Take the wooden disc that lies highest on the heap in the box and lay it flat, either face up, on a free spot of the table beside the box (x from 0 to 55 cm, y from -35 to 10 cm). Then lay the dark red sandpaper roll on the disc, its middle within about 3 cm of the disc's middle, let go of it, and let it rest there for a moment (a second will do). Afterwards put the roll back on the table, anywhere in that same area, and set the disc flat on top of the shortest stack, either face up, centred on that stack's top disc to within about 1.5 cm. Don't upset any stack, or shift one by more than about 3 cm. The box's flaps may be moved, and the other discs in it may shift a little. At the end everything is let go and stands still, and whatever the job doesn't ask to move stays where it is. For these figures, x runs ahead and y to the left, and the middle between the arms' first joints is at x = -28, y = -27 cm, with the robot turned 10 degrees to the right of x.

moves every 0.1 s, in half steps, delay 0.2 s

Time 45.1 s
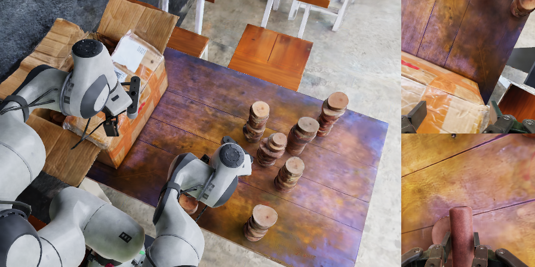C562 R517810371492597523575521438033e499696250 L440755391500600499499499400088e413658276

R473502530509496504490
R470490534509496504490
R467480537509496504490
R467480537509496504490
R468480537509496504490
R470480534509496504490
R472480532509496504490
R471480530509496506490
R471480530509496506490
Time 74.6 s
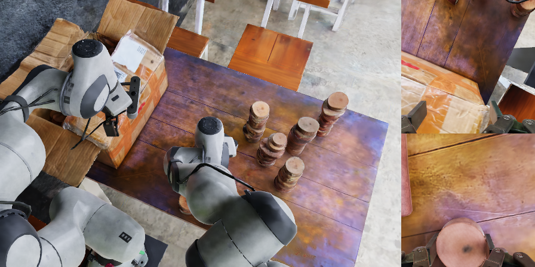C562 R510816376500600501581501442064e524675283 L440754391500600499499499400088e413658276

R504388487
R505420485496504499490
R507454484495504497490
R511482486495504495490
R515496491497502493490
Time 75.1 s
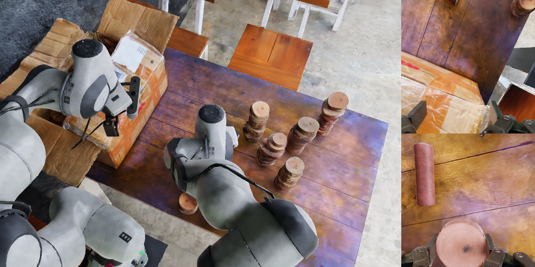C562 R509800377497600502582503443064e530667278 L440754391500600499499499400088e413658276

R513500493497502493490
R512496498498502492490
R508496498499502494490
R504496501
hold
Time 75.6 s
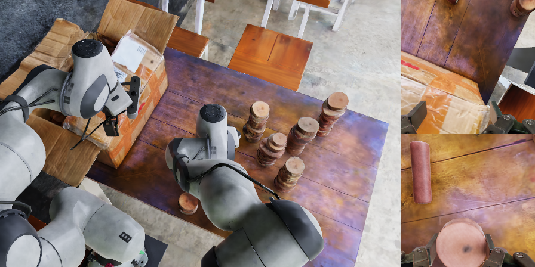C562 R510799375499600500582501442064e531666277 L440754391500600499499499400088e413658276

hold
R501500504
R501500504
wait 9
R498484498
R497466493
R483458467
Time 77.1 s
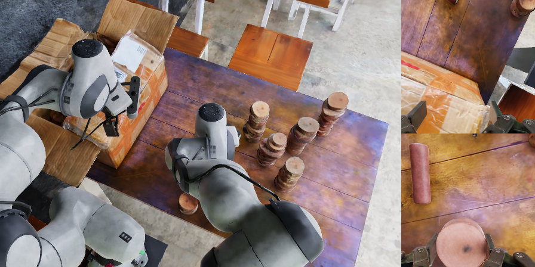C562 R510798375500600500581500442064e531665276 L440754391500600499499499400088e413658276

R468456439
R461462426
R457472406497500507490
R461482396497500507490
R466486397497502507490
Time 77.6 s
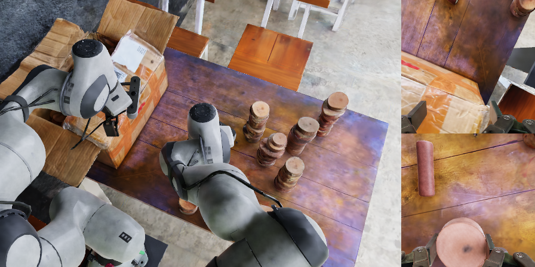C562 R507793371503600501582498442064e532663272 L440754391500600499499499400088e413658276

R464488397499500506490
R465488403500500508490
R469490412500500508490
R476492429500500510490
R482500440500500510490
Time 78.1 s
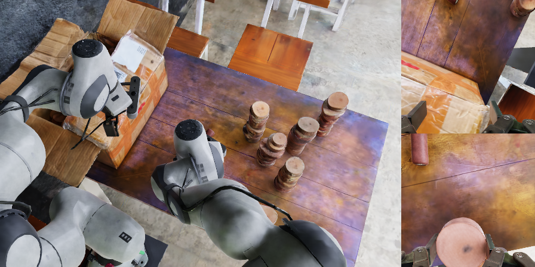C562 R500791356504600500581496442064e537658265 L440754391500600499499499400088e413658276

R486506448500500508490
R487508454500500508490
R488508458500500508490
R489506465502500508490
R490508471502500508490
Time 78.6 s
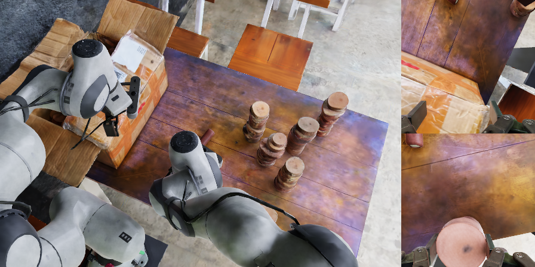C562 R497791349503600500581497442064e541656262 L440754391500600499499499400088e413658276

R491512475500500508490
R491514475500500508490
R490518478500500508490
R488518478500500508490
R488516480500500508490
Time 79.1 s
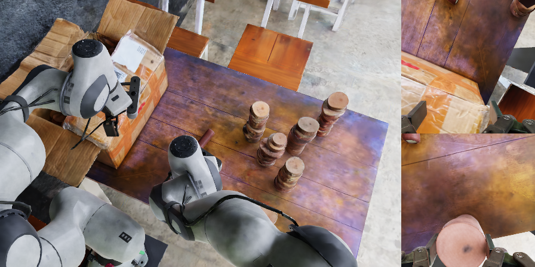C562 R497793347504600500581497442064e541656262 L440754391500600499499499400088e413658276

R491514483500500508490
R491512487500500508490
R491510487500500508490
R491510487500500508490
R491510487500500508490
R494508489499500506490
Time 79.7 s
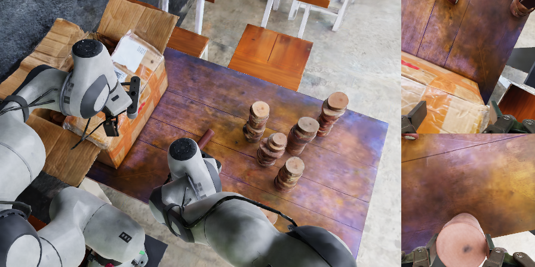C562 R496794346503600500581497442064e540656262 L440754391500600499499499400088e413658276

R497504493
R497500496
R498496498
R498496498
R497496496
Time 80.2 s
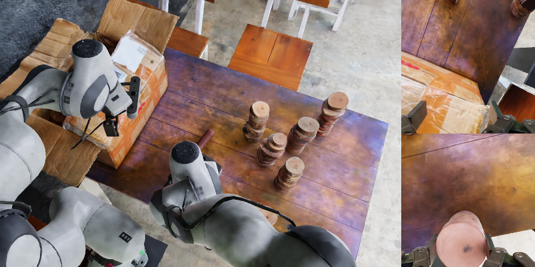C562 R495796344501600500581499442064e540656262 L440754391500600499499499400088e413658276

R497496496
R497496496
R497498496
hold
hold
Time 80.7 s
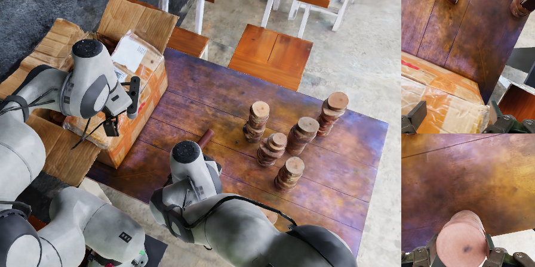C562 R495795344500600500581500442064e541655262 L440754391500600499499499400088e413658276

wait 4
R502504500
R502510500
R502516500
R502520502
R503522506
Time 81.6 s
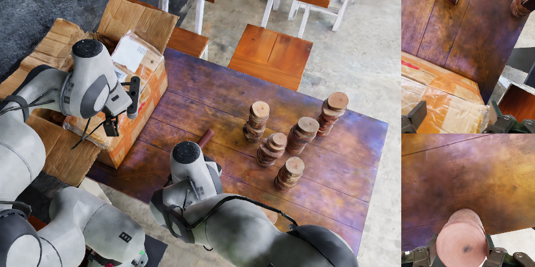C562 R495795343500600499581500442064e541655262 L440754391500600499499499400088e413658276

R505524507
R506522511
R507518513
R505516515
R505514515503500495490
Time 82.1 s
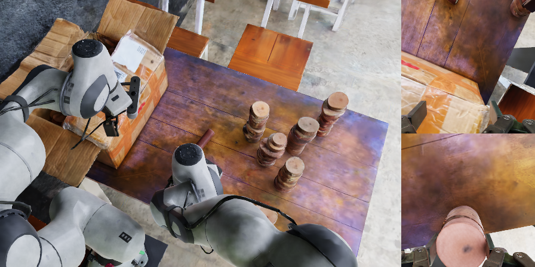C562 R495797342498600498581500442064e541655262 L440754391500600499499499400088e413658276

R505514515503500495490
R505514515505500495490
R505514515505500495490
R502512512
R500508508
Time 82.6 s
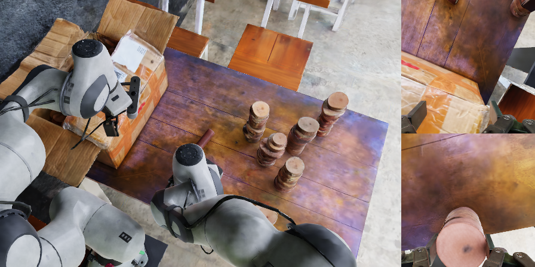C562 R495798343499600499581500441064e540656262 L440754391500600499499499400088e413658276

R497502507
R499502504
hold
hold
hold
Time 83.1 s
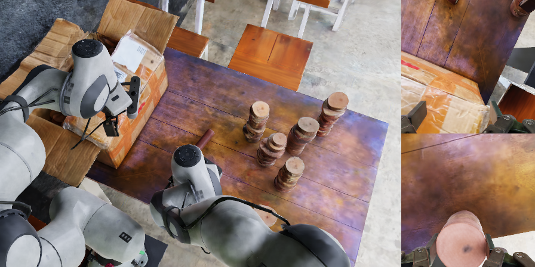C562 R495799344500600500581500441064e539657262 L440754391500600499499499400088e413658276

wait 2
R500500500500500500524
R500500500500500500524
R500500500500500500524
R500498500500500500517
R498474498
R496452499
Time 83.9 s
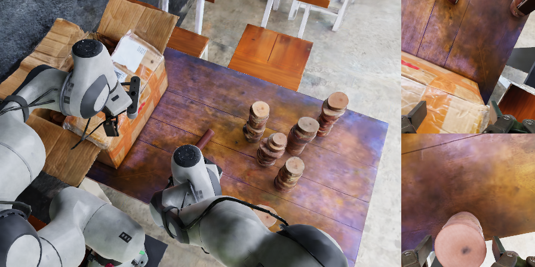C562 R496799344501600500581500441085e538657262 L440754391500600499499499400088e413658276

R497412496
R500378490
R500364478493502505500
R498366468490502510500
R503406465490502510500
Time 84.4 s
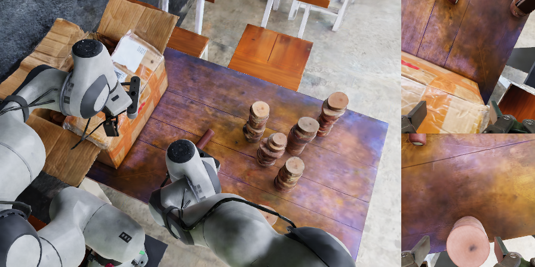C562 R495791348504600504582499443088e542655261 L440754391500600499499499400088e413658276

R510444467489504508500
R513476471493504505500
R516494477
R516500478
R514500479
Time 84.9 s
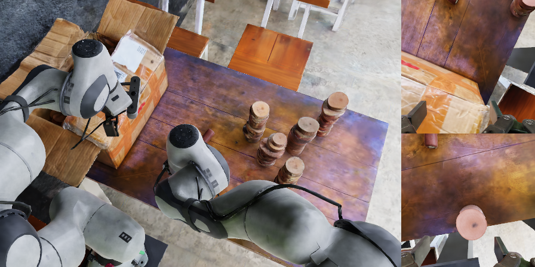C562 R493776347499600501582501442088e559650263 L440754391500600499499499400088e413658276

R510498480
R505494485
R502492489
R501492494
R500494498
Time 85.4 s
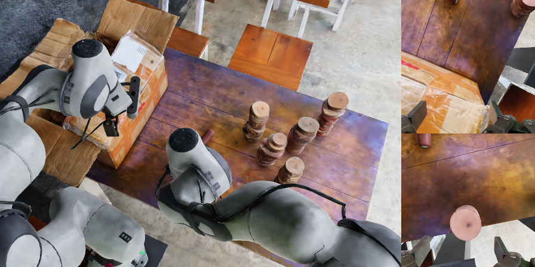C562 R495777344501600501581500441088e561650263 L440754391500600499499499400088e413658276

hold
hold
R501504504
R501504504
R501504504
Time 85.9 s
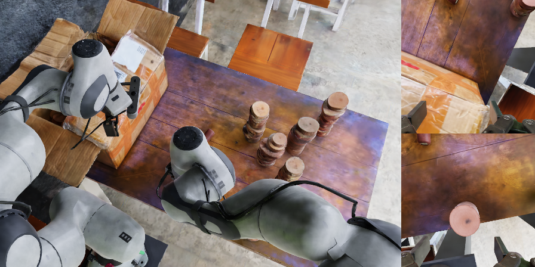C562 R495776343499600499581501441088e564649264 L440754391500600499499499400088e413658276

R501504504
R501504506
R501504506
R501504506
R501504506
R501504506
R501502504
R499502504
R497500505
R497498505
R495496505
R494496503
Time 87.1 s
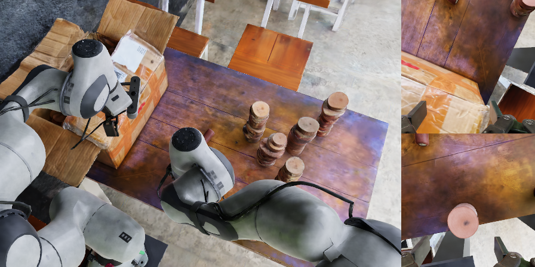C562 R496777343500600500581500442088e563649263 L440754391500600499499499400088e413658276

R496496503
hold
hold
hold
hold
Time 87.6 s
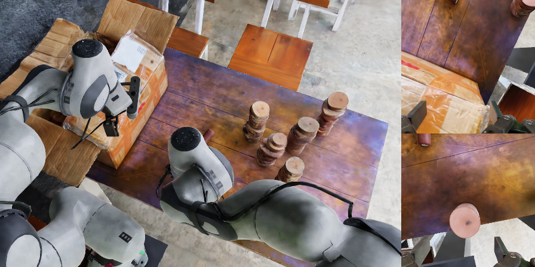C562 R495776344500600500581500442088e563650263 L440754391500600499499499400088e413658276

hold
hold
hold
hold
hold
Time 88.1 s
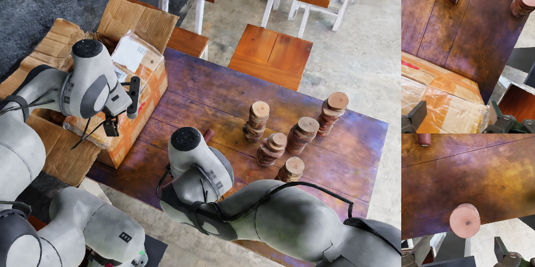C562 R495776344500600500581500442088e563650263 L440754391500600499499499400088e413658276

hold
hold
hold
hold
hold
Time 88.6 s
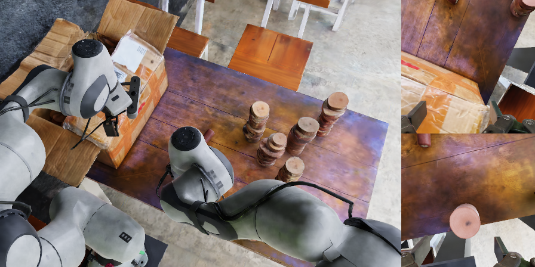C562 R496776344500600500581500441088e563650263 L440754391500600499499499400088e413658276

done
